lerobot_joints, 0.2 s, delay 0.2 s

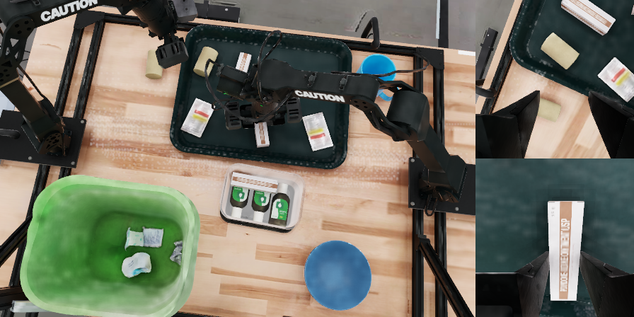R joints -14 133 106 -62 -1 62, 112 -32 30, 0 0 -100, 23 -97 0, 30. L joints 44 98 82 -61 4 20, 240 188 162, 12 -20 -97, -92 -39 -3, 48. Camera -222 -1 953, 25 2 -97, 12 -99 1
{"right_j1.pos": -14.0, "right_j2.pos": 132.9, "right_j3.pos": 105.5, "right_j4.pos": -62.3, "right_j5.pos": -0.7, "right_j6.pos": 61.5, "right_grip.pos": 38, "left_j1.pos": 43.5, "left_j2.pos": 97.7, "left_j3.pos": 82.2, "left_j4.pos": -60.9, "left_j5.pos": 3.8, "left_j6.pos": 19.7, "left_grip.pos": 61}

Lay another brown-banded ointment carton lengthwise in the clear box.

{"right_j1.pos": -14.0, "right_j2.pos": 132.0, "right_j3.pos": 106.6, "right_j4.pos": -64.2, "right_j5.pos": -0.7, "right_j6.pos": 61.5, "right_grip.pos": 33, "left_j1.pos": 43.5, "left_j2.pos": 97.7, "left_j3.pos": 82.2, "left_j4.pos": -60.9, "left_j5.pos": 3.8, "left_j6.pos": 19.7, "left_grip.pos": 60}
